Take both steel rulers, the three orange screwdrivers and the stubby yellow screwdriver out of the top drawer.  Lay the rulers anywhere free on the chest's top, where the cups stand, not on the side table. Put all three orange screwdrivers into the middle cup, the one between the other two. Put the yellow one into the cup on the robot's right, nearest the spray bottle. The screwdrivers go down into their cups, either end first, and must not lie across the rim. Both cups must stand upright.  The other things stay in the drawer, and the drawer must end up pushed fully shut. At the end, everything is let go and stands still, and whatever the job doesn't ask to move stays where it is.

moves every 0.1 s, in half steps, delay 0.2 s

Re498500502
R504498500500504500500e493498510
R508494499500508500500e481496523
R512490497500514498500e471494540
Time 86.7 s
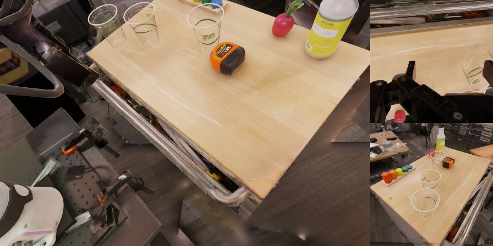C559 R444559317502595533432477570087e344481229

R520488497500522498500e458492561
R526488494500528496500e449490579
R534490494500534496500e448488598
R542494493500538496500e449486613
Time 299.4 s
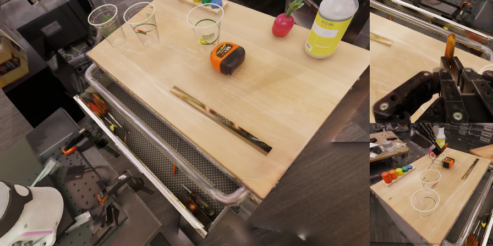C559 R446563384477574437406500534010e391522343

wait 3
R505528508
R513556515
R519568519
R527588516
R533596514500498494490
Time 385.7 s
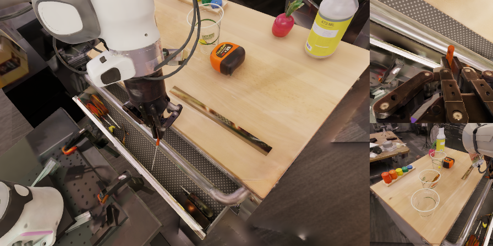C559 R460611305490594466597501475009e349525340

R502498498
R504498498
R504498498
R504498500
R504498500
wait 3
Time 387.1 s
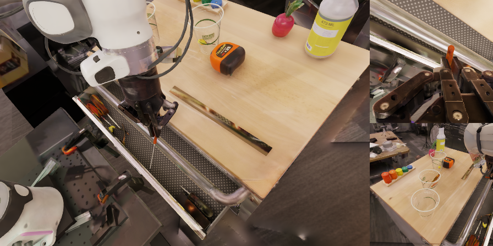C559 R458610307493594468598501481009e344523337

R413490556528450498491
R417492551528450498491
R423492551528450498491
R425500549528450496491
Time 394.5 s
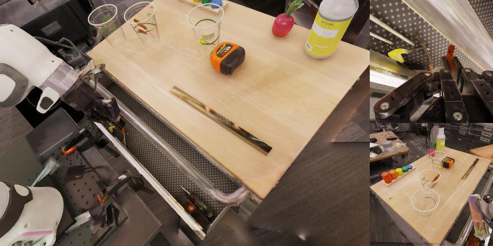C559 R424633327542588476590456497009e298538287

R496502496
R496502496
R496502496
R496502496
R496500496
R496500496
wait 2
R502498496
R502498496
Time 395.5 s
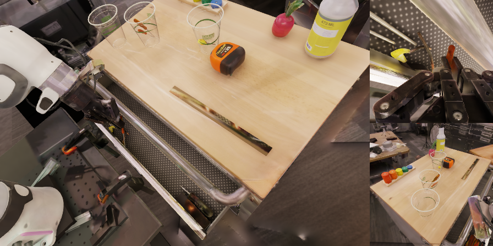C559 R423633327542588476590456498009e298538286

hold
hold
hold
hold
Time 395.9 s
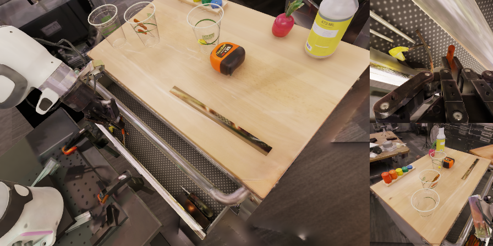C559 R424633326542587476590456497009e298538286

hold
hold
hold
hold
hold
hold
hold
hold
R498500502
R498500500
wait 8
R498500498
hold
hold
hold
hold
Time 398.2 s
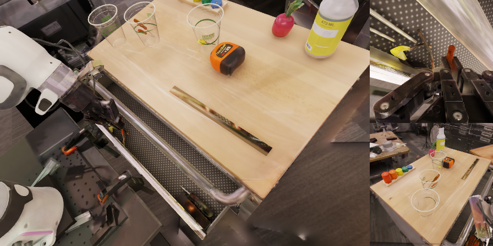C559 R423633326542588477590456497009e298537285

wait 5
R500504498
R500506500
R500506500
R500506500
R500506500
R500506500
R500506500
R500506500
R500504500
hold
hold
hold
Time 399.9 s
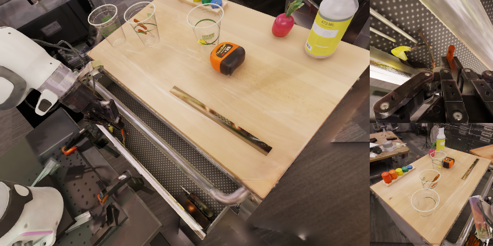C559 R423633326542588477590456498009e298537285

hold
R502506500
R502508500
R502506500
R502504500
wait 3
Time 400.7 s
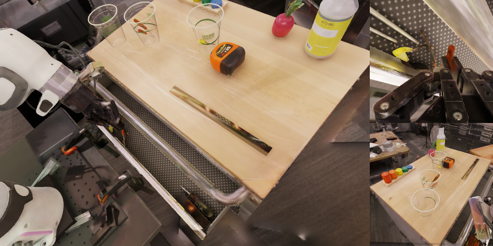C559 R423634326542588477590456498009e298538286

hold
hold
hold
hold
R500502500
R500504500
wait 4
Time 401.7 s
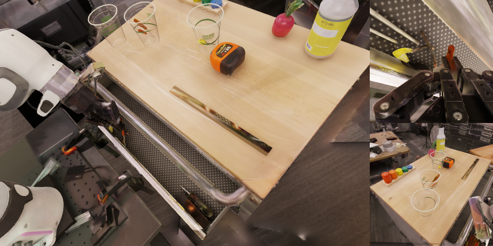C559 R423634326542588477590456497009e298538286

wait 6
R504500502500500502491
R504502502502498504491
R504502502
R504500502
R502496502
R502496504
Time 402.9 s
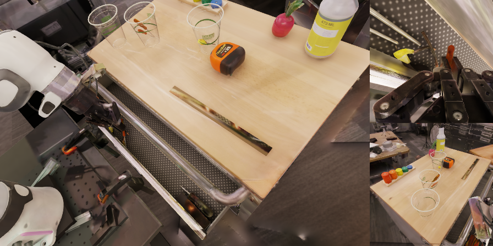C559 R423636325540589477591458497009e298538287

R500496504
R500496504
R500494504
R500494504
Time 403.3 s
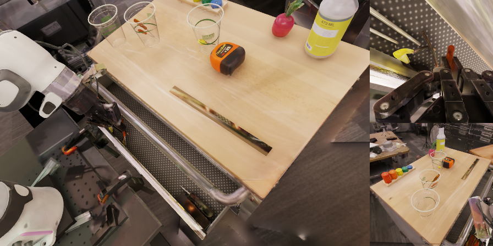C559 R423636325540589477591458498009e298538288

R500494504
R500496502
hold
hold
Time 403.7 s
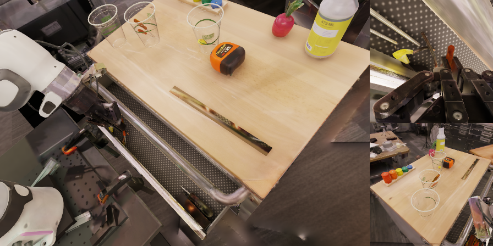C559 R423635326540589478591458498009e298538288

hold
R500498498507498508491
R500496496511496515491
R500496494509496515491
R500496494507498512491
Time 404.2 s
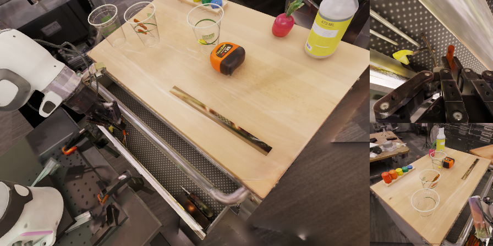C559 R423635326539590479591459498009e298537288

R496502494503500508491
R492506497500502506491
R490506497
R492506497
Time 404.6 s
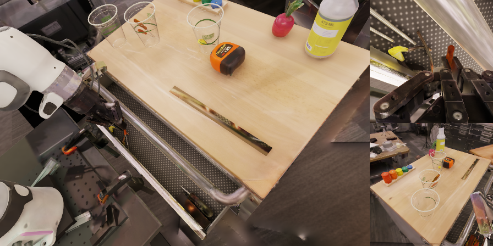C559 R424634326536592483593463498009e299536289

R492504497
R496504496
R498502496
hold
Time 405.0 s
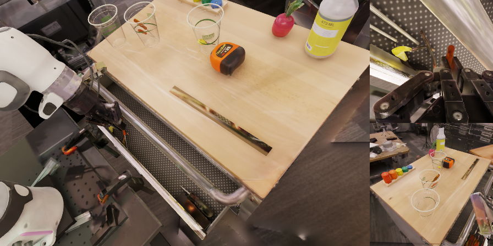C559 R423635326535592483593464498009e299535290

hold
hold
R502498498507496508491
R502496496511494515491
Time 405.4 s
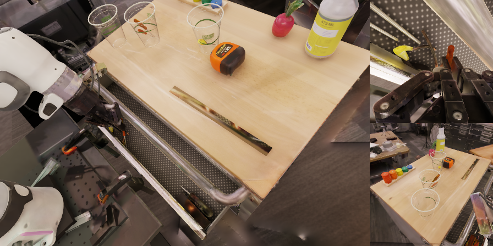C559 R423635325534592483594465497009e300534290

R502496496511494515491
R502496498507498510491
R498500502504498506491
R496502504
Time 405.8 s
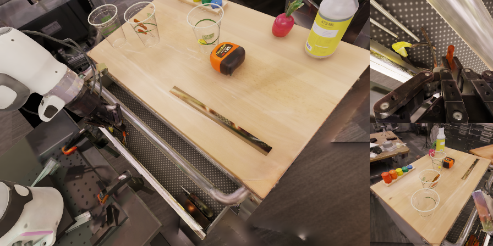C559 R424634325530594486595469498009e300533292

R496502504
R498500504
hold
hold
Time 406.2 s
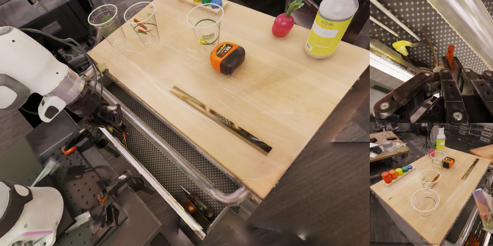C559 R423634325528595488596471498009e301531293

hold
hold
R500498500502498504491
R500498498505498508491
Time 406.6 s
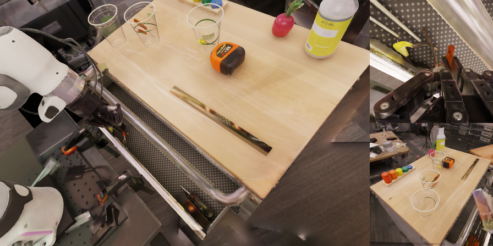C559 R423635325528595488596472499009e301531293

R502498498507496512491
R502498496509498513491
R502500496507498510491
R500502498505500508491
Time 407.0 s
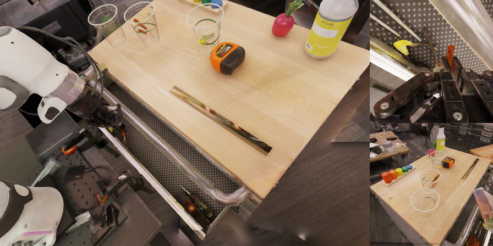C559 R423634325525596491597475500009e301530294

hold
R498504502
R498504502
hold
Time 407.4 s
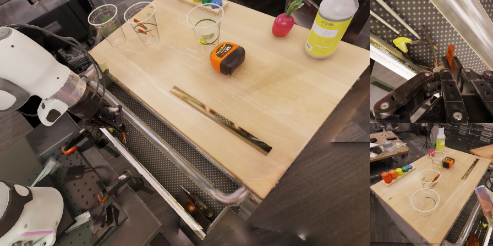C559 R423634324523597493597477500009e302529295

hold
hold
hold
R500500504
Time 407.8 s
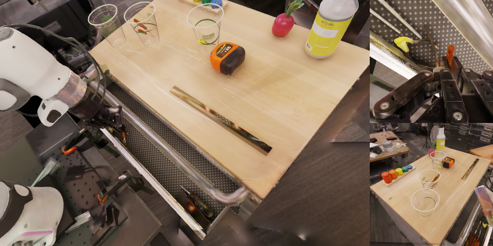C559 R423634324522597493598478499009e303529296

hold
hold
hold
hold
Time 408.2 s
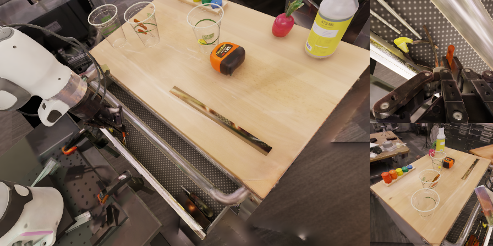C559 R423634324522597493598478499009e303528296

hold
hold
R502500498502498506491
R504500496507496512491
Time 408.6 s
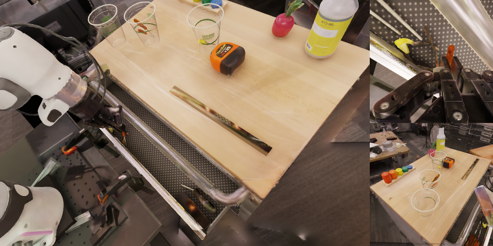C559 R423634325522597494598478499009e303528297

R504500496507496512491
R504500496507498508491
R502500496
hold
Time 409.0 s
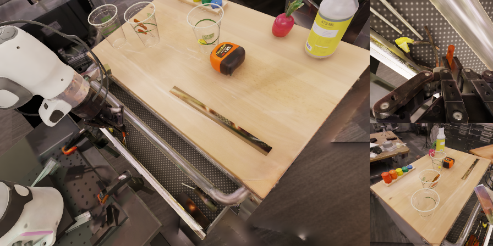C559 R424634324518598495598482501009e304528299

hold
hold
hold
hold
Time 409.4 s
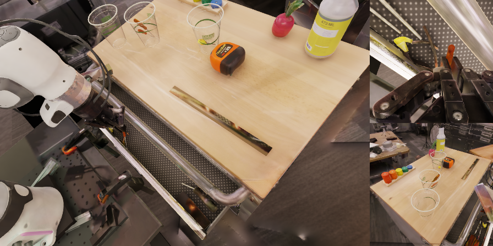C559 R424634324517599496599484501009e305527300

hold
hold
hold
hold
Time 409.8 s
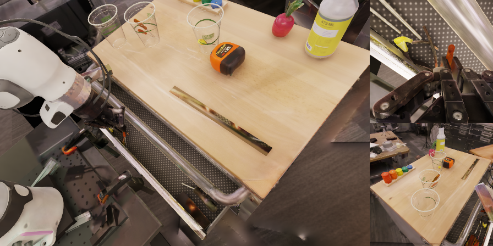C559 R424634324516599497599484501009e305527300

hold
hold
R502500496
R504500496
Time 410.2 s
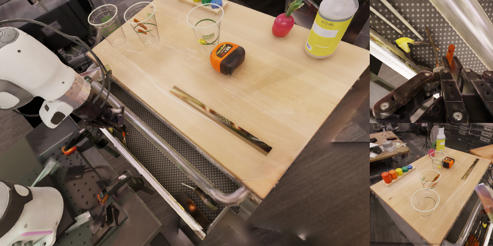C559 R423634325516599498599484501009e305527300

R504500496
R504500496
R504500496
R504500496
R504500496
R504500496
R502500496
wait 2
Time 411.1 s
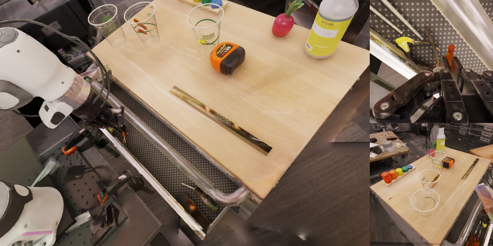C559 R424634324517599497599483501009e305527300

hold
R500496504
R499494510
R499490516
R497486520
R495480522500490504491
R493476522503480510491
R491474523505468516491
R489472519507460520491
R489472513507456522491
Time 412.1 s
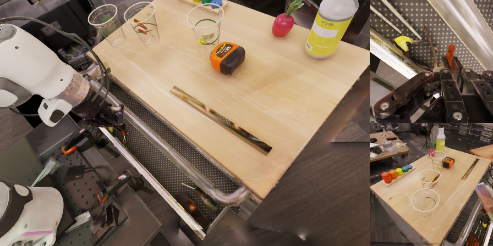C559 R424633325516599498599484505009e305526299

R491472509508456524491
R491474509508454526491
R491472511510454525491
R491462511510452523491
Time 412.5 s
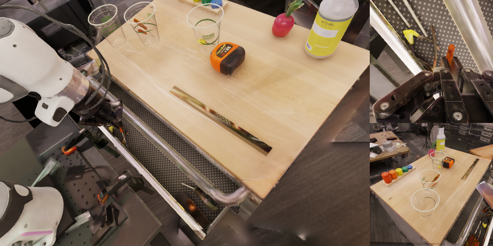C559 R423629326509600502597490524009e306524301

R491452509509450521491e540444529
R492430503509448517491e529446510
R492414499509446515491
R504416496505468510491
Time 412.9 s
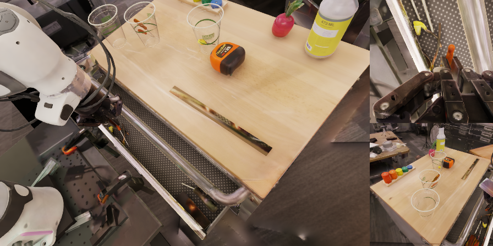C559 R423624325500600505590498544009e309520305

R516424493500488506491
R532438492492512501491
R544446491486526497491
R557454490484538493491
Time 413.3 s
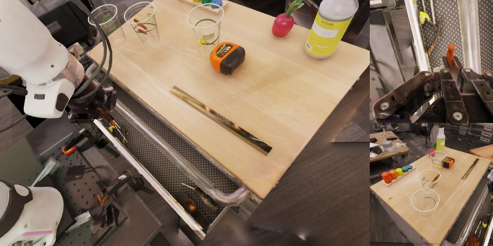C559 R425613322497600505584500555009e312516305

R569456490481542491491
R581464481478544493491
R590470470476546496491e565550606
R573478479482534499491e558544592
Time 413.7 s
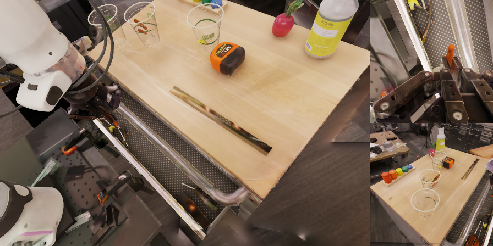C559 R431609319500600498592501540009e314516309

R574488473480534499491
R576496465478534501491
R562496472480530501491
R570498467480532501491
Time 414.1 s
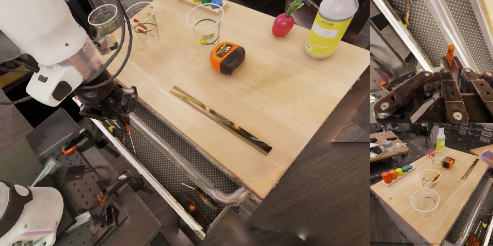C559 R443608313501599489598501520009e323520322

R576498463480534501491
R566498470482530501491
R570498465480530501491
R568498468480530503491
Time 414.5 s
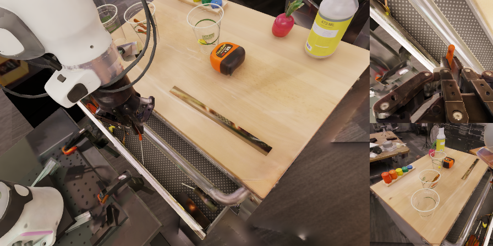C559 R450609308499598482600502506009e332522330

R566498470480530503491
R551496481484522503491
R547494483486518503491
R539494485486516503491
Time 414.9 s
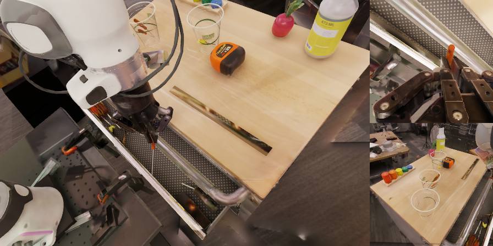C559 R459610302496597476600502491009e343525337

R535492486486514503491
R533494488488514503491
R531492488488512503491
R529492490490510503491
